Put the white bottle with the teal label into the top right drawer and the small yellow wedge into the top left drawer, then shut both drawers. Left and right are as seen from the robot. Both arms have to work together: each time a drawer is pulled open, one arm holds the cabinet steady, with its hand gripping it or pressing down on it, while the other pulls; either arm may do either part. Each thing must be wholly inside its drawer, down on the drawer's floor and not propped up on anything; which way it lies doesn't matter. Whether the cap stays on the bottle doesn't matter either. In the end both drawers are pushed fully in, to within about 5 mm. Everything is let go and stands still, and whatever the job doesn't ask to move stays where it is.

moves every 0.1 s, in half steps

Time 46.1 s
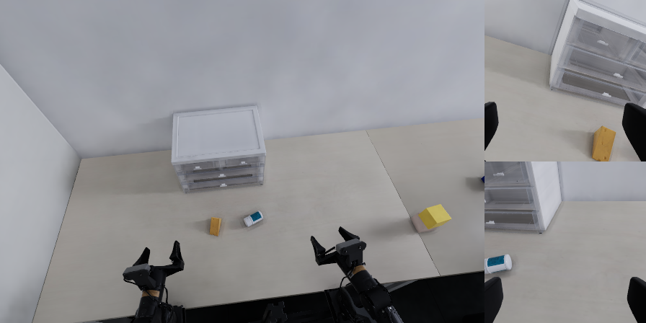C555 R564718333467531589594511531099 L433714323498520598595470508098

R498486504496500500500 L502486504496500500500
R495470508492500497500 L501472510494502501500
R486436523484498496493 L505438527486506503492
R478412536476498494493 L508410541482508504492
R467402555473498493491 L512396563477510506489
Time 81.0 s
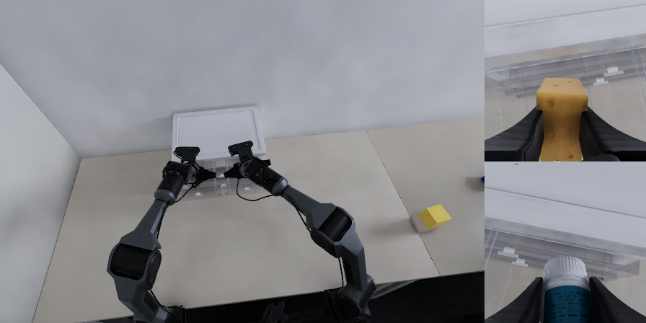C555 R497711393485581557596498529034 L455710386505586551600499492024

R502528522 L498538504
R502518518 L496526502
R505512513 L496520500
R505506509500500502522 L496514498498498502533
R503504508500500502522 L498512498496498502533
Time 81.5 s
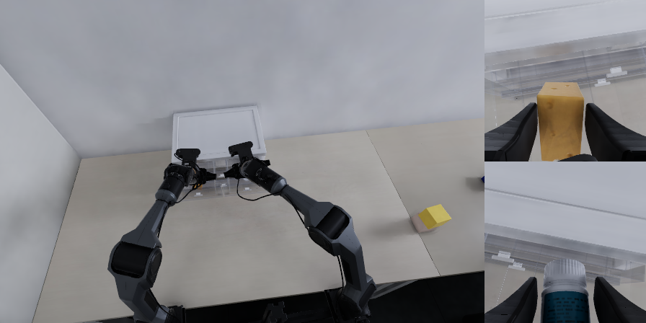C555 R497714395485580558596498528050 L455713386505585552600499492045

R503504506500500502512 L496512496496498502519
R503504506 L496512496
R502504504 L496510496
R502506500 L498508496
R500506498 L498506496
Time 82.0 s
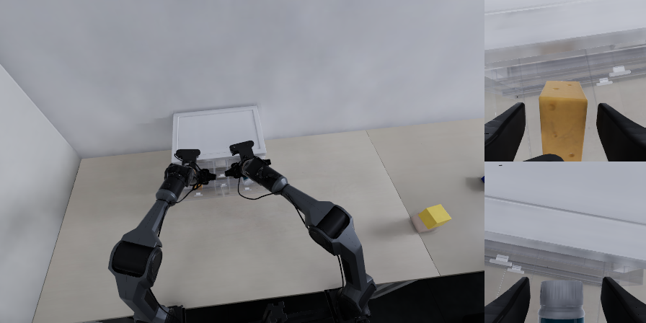C555 R498714396484580558596499528056 L455714386504586551600499493056

R500488496502500500500 L501490494502500500500
R501470494508500501500 L501474492506500501500
R504438474508500501500 L502440484514498499500
R506406456510502503500 L502406478522498498500
R507404444506502503500 L506402474522498498500
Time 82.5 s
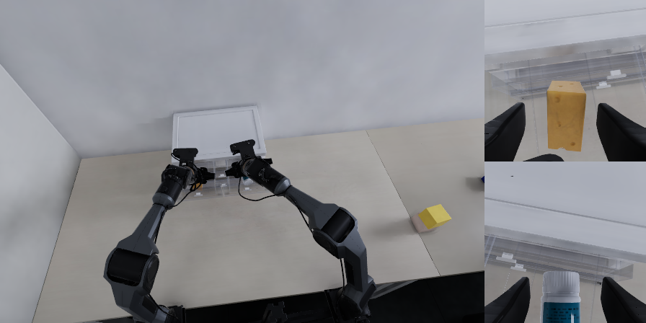C555 R498707393484578560596499528056 L454706384503582557600500495056

R509414445500504500500 L509412473518498498500
R507444465 L508446481512500499500
R506468478 L505470488506500499500
R503484488 L505482494
R501486490 L504488496
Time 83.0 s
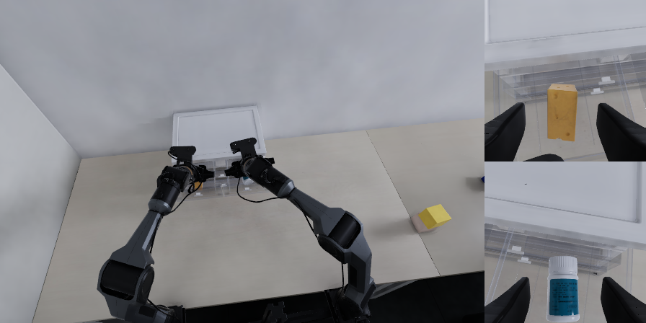C555 R499699388485579560596498526056 L454699382503579561600500496056

R501486492 L504488496
R501486492 L504486496
R499486494 L504488498
R498488496 L504490498
R500494498 L502494500
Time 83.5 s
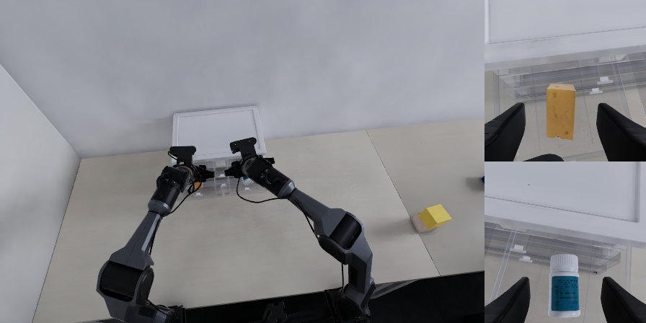C555 R499698387485579560596498527056 L455698381503579561600500495056

L502496500
L502496502
hold
hold
hold
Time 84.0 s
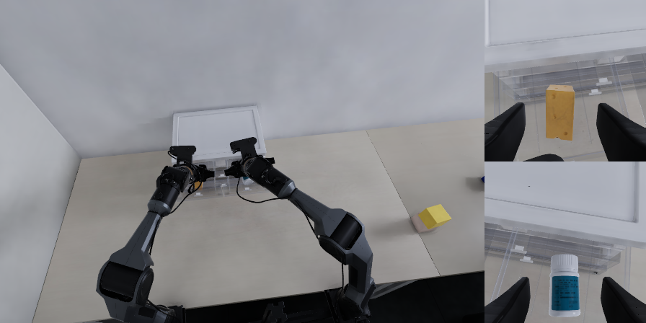C555 R499697387485579560596498526056 L455697382503579562600500495056

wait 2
R502502478502500500500 L502500478502500500500
R504502458504502500500 L504500456504498500500
R504500436508504503500 L506504434506496501500
R503498424510504503500 L507508424508496501500
R503498426510504503500 L507508426508496501500
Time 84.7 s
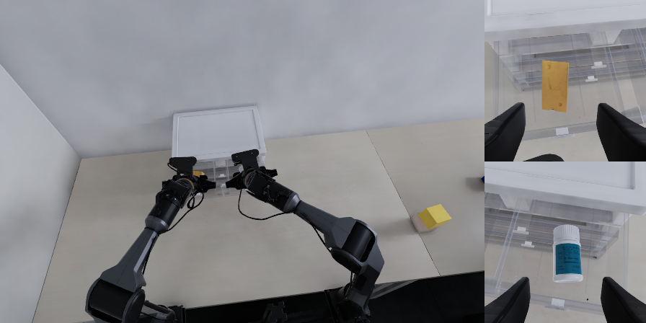C555 R501698375487577562597497524056 L456697370502577564600500497056

R502520434508502503500 L504528434506496501500
R504542442506502503500 L504548442
R502546456 L502552456
R498558478 L502564480
R496568498 L500574498
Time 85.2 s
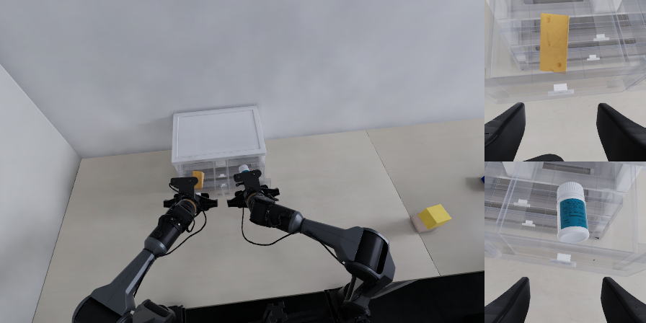C555 R502707365487575565597497522056 L457706360501575566600500499056

R495558506 L501564506
R492548525 L500554524
R490542541 L496544540
R490534559 L492534558
R493522572 L488522567
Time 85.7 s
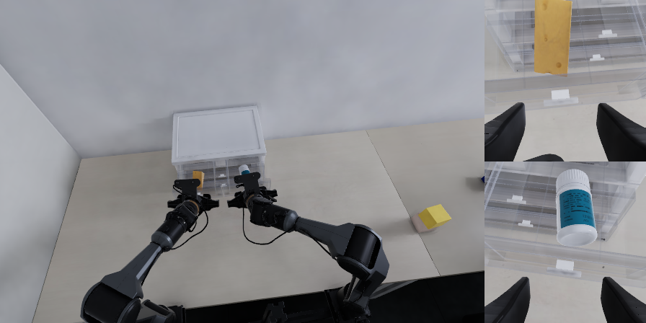C555 R501715371486575565597498522056 L457714366501575566600500499056

R490510583 L488510579
R487506589 L490508585
R489506571 L492508568
R489508573 L491508571
R488508579 L491508577
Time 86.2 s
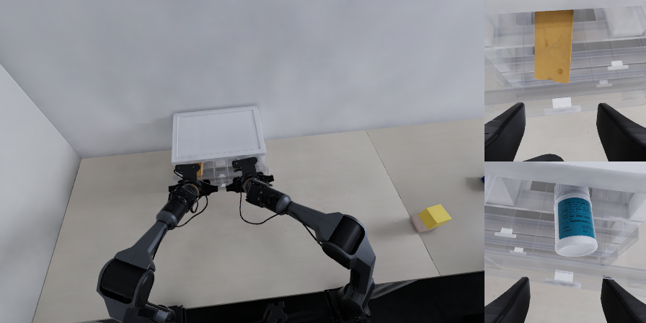C555 R499715385487575565598498522056 L455715381500575566600500499056

R491508569 L492506568
R494508568 L492506562
R494508568 L492508562
R494508562 L491508555
R497508552 L489508547
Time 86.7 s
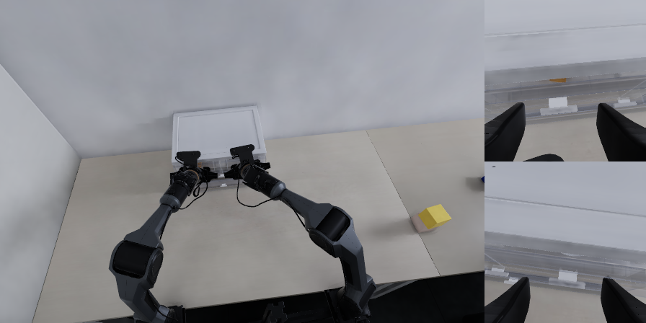C555 R497715398486575565597499523056 L455715393501575566600500499056

R500508538 L491508535
R501510532 L491508527
R504506516 L491504511
R508500503 L492498499
R517482469 L489480469
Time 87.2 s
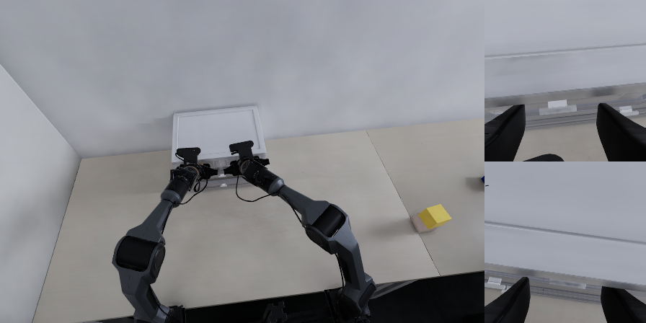C555 R497715401486575565597499523056 L454715395501576565600499499056

R526464440 L486462438
R526456434 L487458430
R518458441 L488466435
R511476465 L494488459
R507494485 L498502478
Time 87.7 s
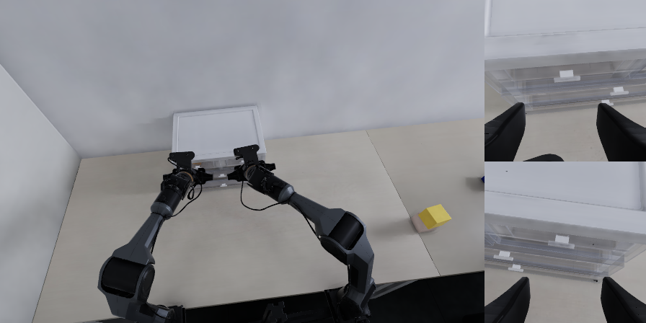C555 R501707390485575565597499523056 L452706385501574567600499499056

R504502496 L499510490
R504504498 L501510492
R504504498 L501510492
R502504498 L501510494
L498508496
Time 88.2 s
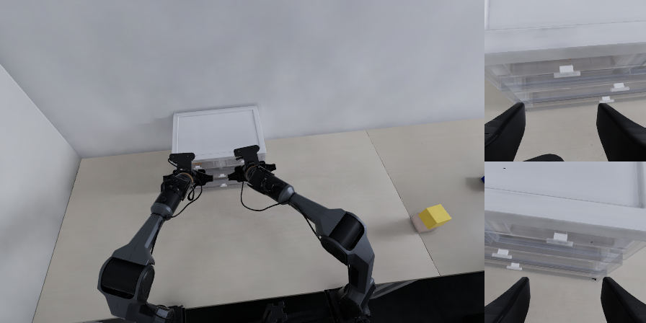C555 R501708390486575565597498523056 L452707384501575566600500499056

L498504498
hold
hold
hold
hold
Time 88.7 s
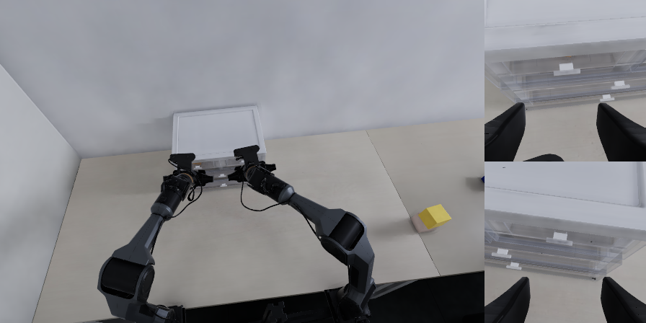C555 R501708390486575565597498523056 L452708384501575566600500498056

hold
hold
hold
hold
hold
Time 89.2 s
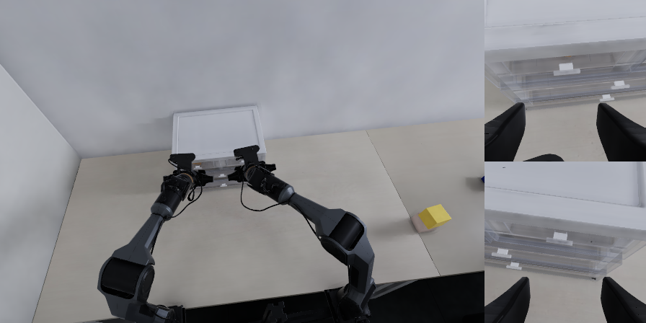C555 R501708390486575565597498523056 L452708384501575566600500498056

hold
hold
hold
hold
hold
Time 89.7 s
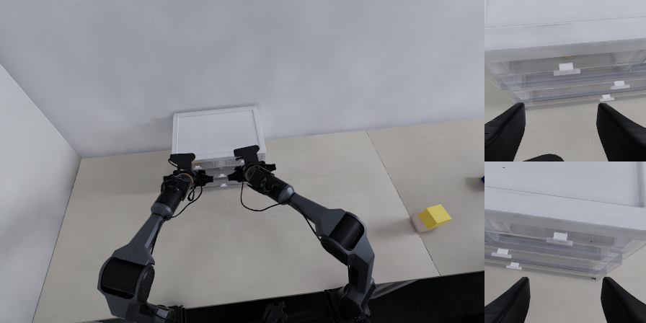C555 R501708390486575565597498523056 L452708384501575566600500498056

done
